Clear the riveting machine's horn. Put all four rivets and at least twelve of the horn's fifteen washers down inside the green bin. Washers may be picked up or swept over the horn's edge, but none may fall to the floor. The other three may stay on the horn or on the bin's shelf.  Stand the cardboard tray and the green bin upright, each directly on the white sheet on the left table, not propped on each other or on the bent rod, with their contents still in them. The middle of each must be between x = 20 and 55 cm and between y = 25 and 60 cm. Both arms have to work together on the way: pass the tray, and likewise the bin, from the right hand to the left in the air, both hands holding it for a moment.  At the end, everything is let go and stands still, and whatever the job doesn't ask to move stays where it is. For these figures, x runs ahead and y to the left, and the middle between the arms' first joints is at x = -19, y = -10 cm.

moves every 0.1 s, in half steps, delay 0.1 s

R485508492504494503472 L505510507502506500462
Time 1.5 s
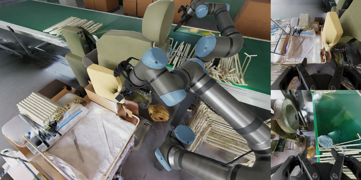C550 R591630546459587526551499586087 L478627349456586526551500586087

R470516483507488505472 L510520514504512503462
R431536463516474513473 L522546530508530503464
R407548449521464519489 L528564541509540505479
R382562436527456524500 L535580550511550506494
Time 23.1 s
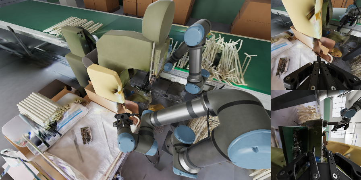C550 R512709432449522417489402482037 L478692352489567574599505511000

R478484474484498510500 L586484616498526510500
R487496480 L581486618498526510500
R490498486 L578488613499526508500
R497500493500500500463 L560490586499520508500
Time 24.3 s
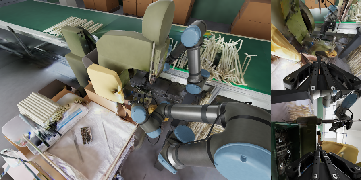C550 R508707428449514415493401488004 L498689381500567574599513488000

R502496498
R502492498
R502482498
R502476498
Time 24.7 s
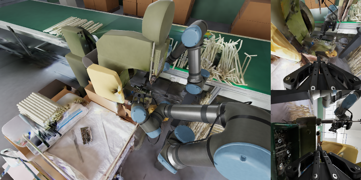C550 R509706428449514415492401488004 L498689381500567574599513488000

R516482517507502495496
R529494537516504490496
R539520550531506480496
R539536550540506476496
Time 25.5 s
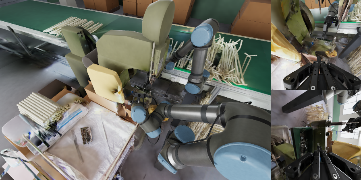C550 R517716437453555431469417454004 L498689381500567574599513488000

R506554499532506477496
R504540501523504483496
R500518502511502494496
R500508500
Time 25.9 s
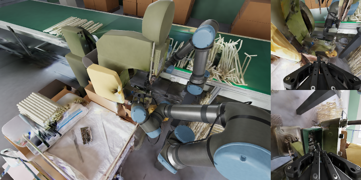C550 R518724437459571442459429443004 L498689381500567574599513488000

hold
hold
hold
R498508500
R496516497
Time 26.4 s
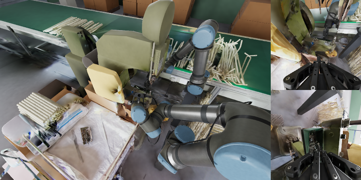C550 R518724437459571443459429442004 L498689381500567574599513488000

R498516498500500500514
R500508498498500500514
R502502500498500500514
hold
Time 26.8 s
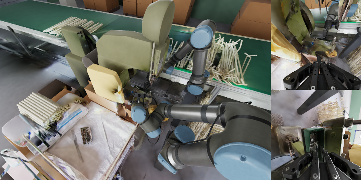C550 R518726436459571442459429443018 L498689381500567574599513488000

hold
hold
hold
hold
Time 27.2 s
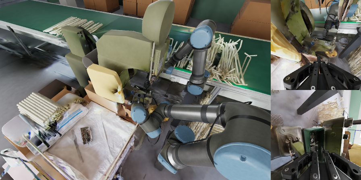C550 R518726436459571442459429443018 L498689381500567574599513488000

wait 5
R498492502497512493500
R497486504492526489500
R495474507477556476500 L501502504499504506500
R496470512466578469500 L501504508500508514500
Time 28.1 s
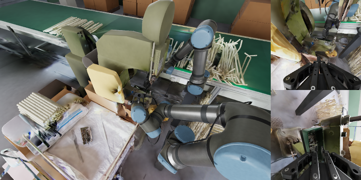C550 R518724437455570445446429454018 L498689381500567574598513488000

R496472514455596465514 L502508516498520528500
R498482514452600468514 L501512520498530538500
R498492512450602472513 L502514527497536546500
R500496510447604474500 L502514527497538548500
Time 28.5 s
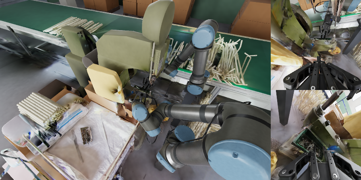C550 R517720439439567458422439517032 L498690384497567574590534473000

R500500510447602476500 L501514531497538548500
R502502512445604477500 L501516533496538550500
R502504514446600482500 L500520538497538548500
R504504515448596486500 L501522545497540548500
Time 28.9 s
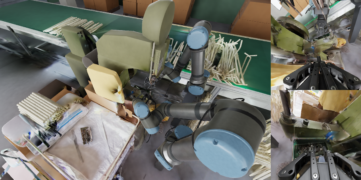C550 R517721441427566479447466578032 L498692391494567574567558453000

R504506515451588492500 L497528558497542544500
R504506517452586495500 L495530572497544544500
R504508517454584499500 L491536584498542538500
R504508517453584501500 L492538590499542536500
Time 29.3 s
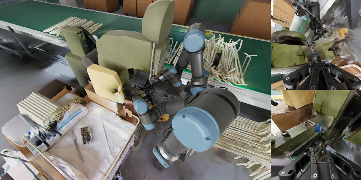C550 R518722444425566501497495600032 L497697403495567574535571439000

R503510519455582503500 L492540592499540532500
R501510518455580501500 L494538590499540532500
R502506514465560501500 L496530568498532524500
R500504510475542502500 L497522548499522518500
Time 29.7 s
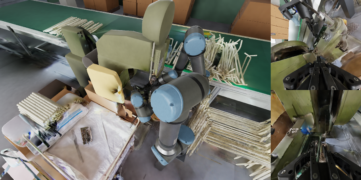C550 R519724447429568519544522587032 L496704418500567575505575433000

R499498504491518503500 L499510520499510508500
R498498502496508501500 L501506508
hold
hold
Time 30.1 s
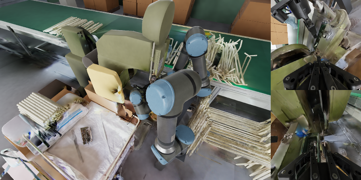C550 R519724448431569521551526582032 L496706421501567574499574433000

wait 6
R496506499 L500502500
R492510499 L500506502
R489526494 L501512504
R489536492500498500500 L501518506
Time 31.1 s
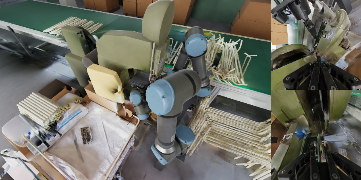C550 R518725448430568521551526582032 L496706421501567574499574433000

R493536493 L501516504
R495526495 L502512502
R498514498500500500468 L502506500
R498508498500500500468 L500504502
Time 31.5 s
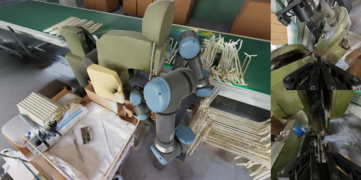C550 R517730447430568521550526583031 L496708422501567574499574433000

R500502500500500500469
R500502500500500500485
hold
hold
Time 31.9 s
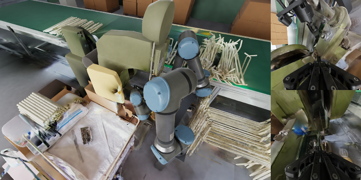C550 R517731447430568521550526583004 L496708422501567574499574433000

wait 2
R500498500
R500496500
R494496499 L495502503
R488494500498498500496 L493502503
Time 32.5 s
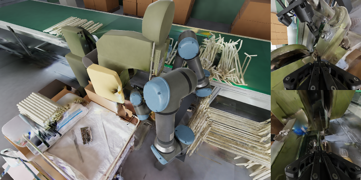C550 R517731447430568521550526583004 L496708422501567574499574433000

R480494499498496502496 L491502503
R478494499 L491502503
R482496497 L493502503
R488498496 L495502503
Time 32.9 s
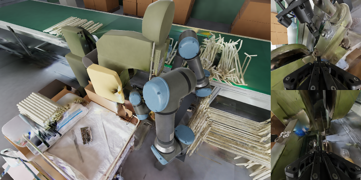C550 R513730446429568519548527583004 L494708422501567574499574433000

R495500495
R495498495
hold
hold
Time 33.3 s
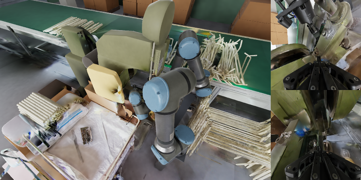C550 R513730446430568519549527583004 L494708423501567574499574433000

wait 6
L500502502
L499502506
L500500516
L500500524
L500500528
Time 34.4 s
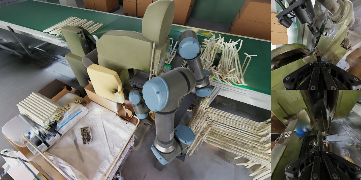C550 R513730446430568519549527583004 L494708425501567574499574433000

L500500528
L500500528
L502500529
L508502528
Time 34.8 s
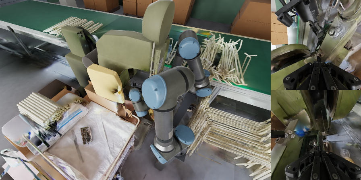C550 R513730446430568519549527583004 L494708430501567574499574433000

L514500524
L519498521
L519496519
L505486491502494500500
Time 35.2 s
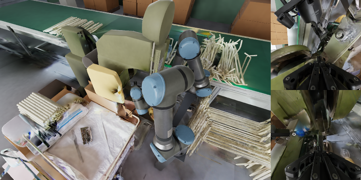C550 R513730446430568519549527583004 L497708433501567574499574433000

L490476462504490501500
L473480427506482501500
L468490418506480501500
L474498431504482501500
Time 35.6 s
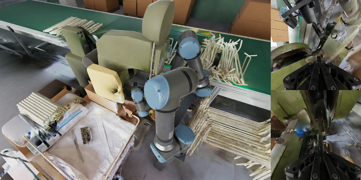C550 R513730446430568519549527583004 L494706423494565576505576435000

L481496453502488500500
L491496478
L496498489
hold
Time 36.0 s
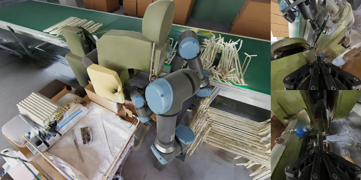C550 R513730446430568519549527583004 L492705418490565576508576436000

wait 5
L501500508
L502500516
L503504533
L504506543
L503512533
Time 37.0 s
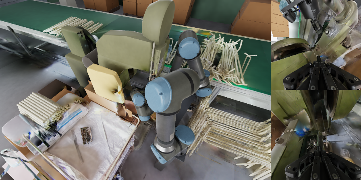C550 R513730446430568519549527583004 L492706422490565576508576436000

L500514516
L500514502
L500510502
L499504506
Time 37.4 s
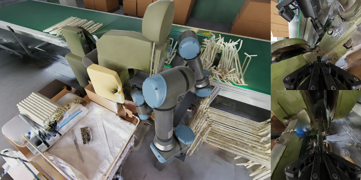C550 R513730446430568519549527583004 L492708424490564576508576436000

L499504508
L497500520
L496500526
L495500534
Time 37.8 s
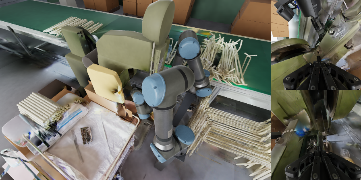C550 R513730446430568519549527583004 L492708427490564576508576436000

L495502534
L495502534
L495500534
L495500534
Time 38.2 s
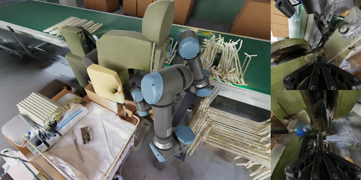C550 R513730446430568519549527583004 L491708432490564576508576436000

L497500536
L497494530
L498484526
L499482478
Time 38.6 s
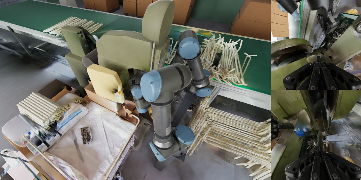C550 R513730446430568519549527583004 L491708438490565576508576436000

L501482438
L505492402
L507494404
L505498424
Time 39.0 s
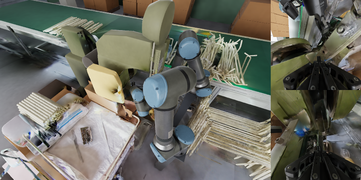C550 R513730446430568519549527583004 L491706424490565576508576436000

L502496446
L502498476
L500498490
hold
